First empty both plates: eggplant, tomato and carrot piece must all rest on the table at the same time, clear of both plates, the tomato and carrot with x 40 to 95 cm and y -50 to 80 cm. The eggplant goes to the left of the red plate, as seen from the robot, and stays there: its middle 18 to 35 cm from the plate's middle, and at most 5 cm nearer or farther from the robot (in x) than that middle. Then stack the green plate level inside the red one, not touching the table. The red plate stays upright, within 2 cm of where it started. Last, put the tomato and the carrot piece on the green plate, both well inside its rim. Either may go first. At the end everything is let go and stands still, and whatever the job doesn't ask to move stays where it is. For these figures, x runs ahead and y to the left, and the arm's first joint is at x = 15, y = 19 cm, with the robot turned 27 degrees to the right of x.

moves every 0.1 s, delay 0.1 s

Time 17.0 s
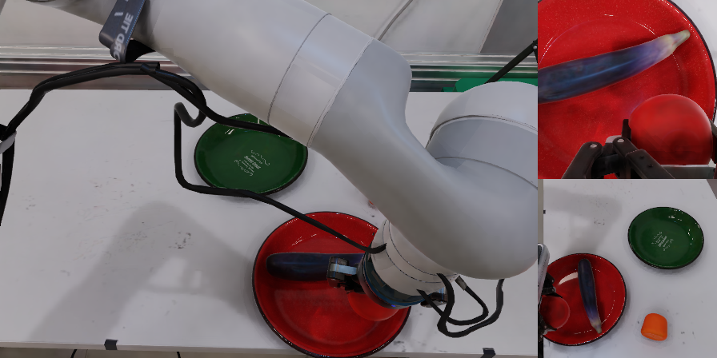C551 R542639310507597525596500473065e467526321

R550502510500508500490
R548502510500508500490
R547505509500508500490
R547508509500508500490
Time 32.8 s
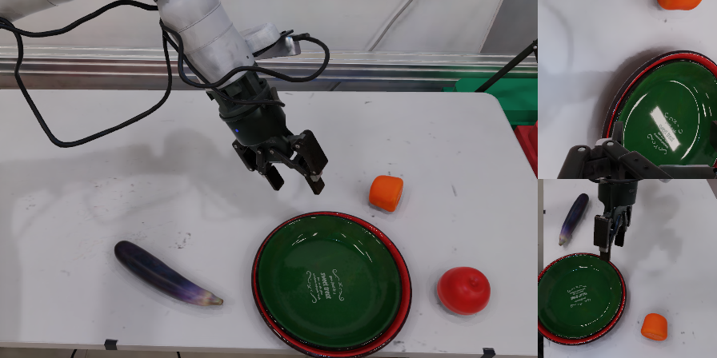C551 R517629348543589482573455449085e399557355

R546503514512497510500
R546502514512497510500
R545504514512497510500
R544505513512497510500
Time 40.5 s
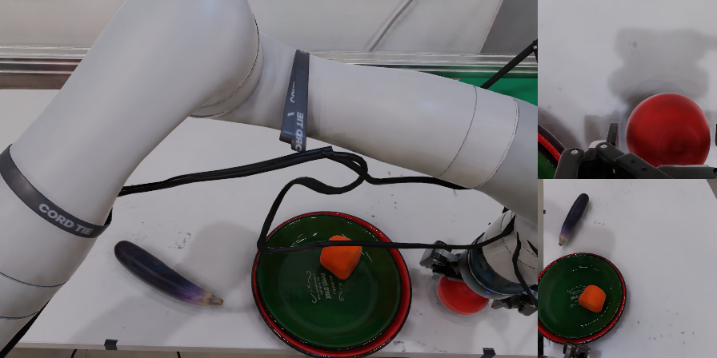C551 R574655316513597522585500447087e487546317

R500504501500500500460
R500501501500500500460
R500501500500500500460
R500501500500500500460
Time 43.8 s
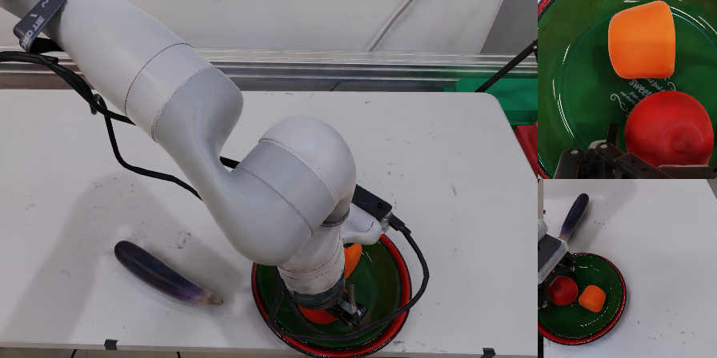C551 R519652312517597519574500433087e443531338

R495466494
R493457492
R489450495
R486450498
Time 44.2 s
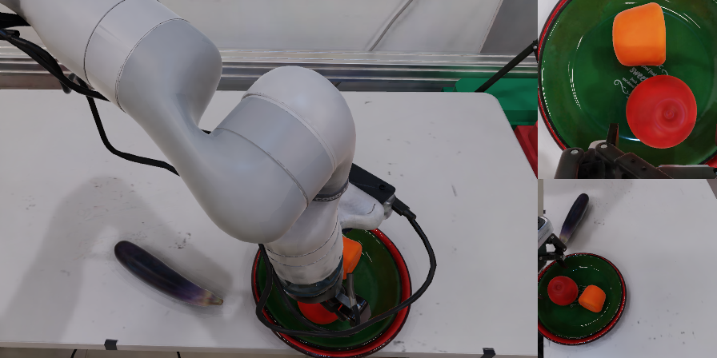C551 R515636309517597519574500432087e436524335

R483458504
R481466508
R483477509
R487483508
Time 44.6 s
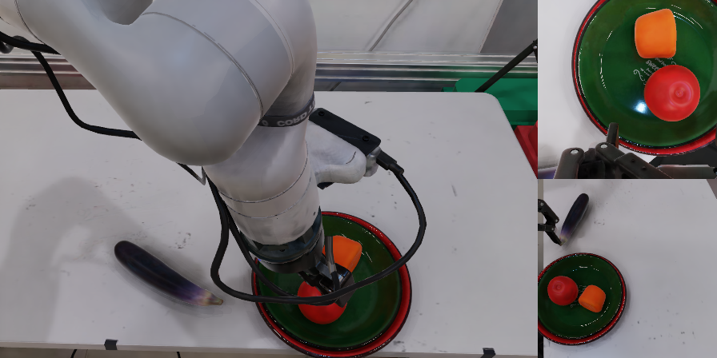C551 R508623312517597519574500433087e426519334

R493491504
R498496502
hold
hold
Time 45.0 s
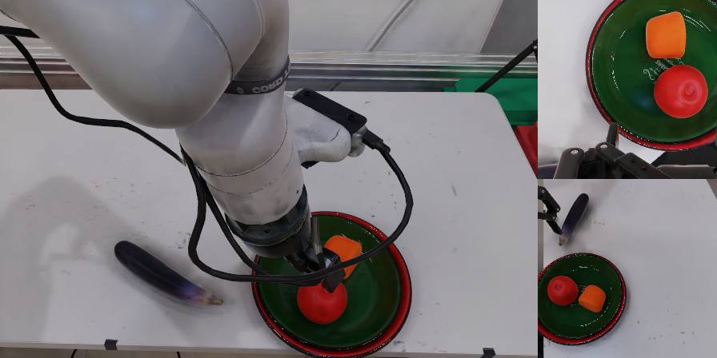C551 R507621313517597519574500433087e423519334

hold
hold
hold
hold
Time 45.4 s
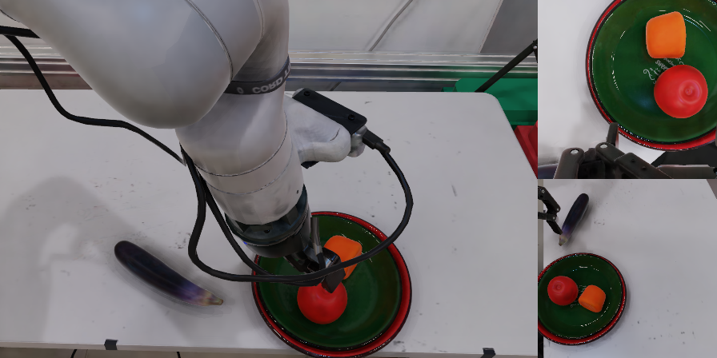C551 R507621313517597519574500433087e423519334

hold
hold
hold
hold
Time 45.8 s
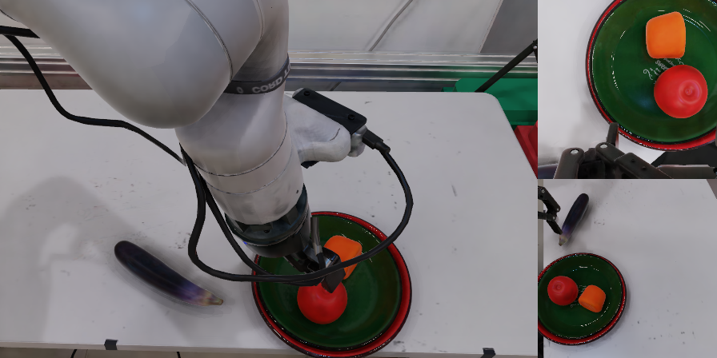C551 R507621313517597519574500433087e423519334

hold
hold
hold
hold
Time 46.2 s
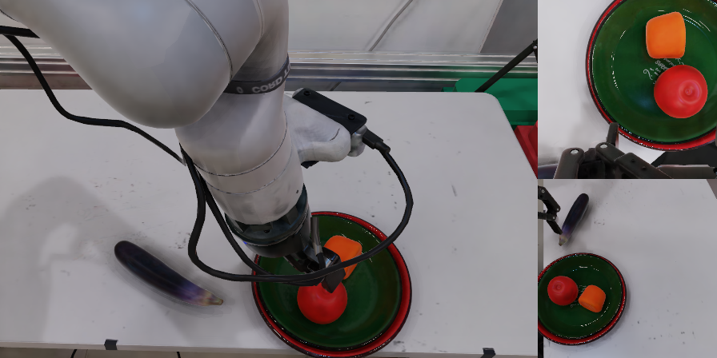C551 R507620313517597519574500433087e423519334

done
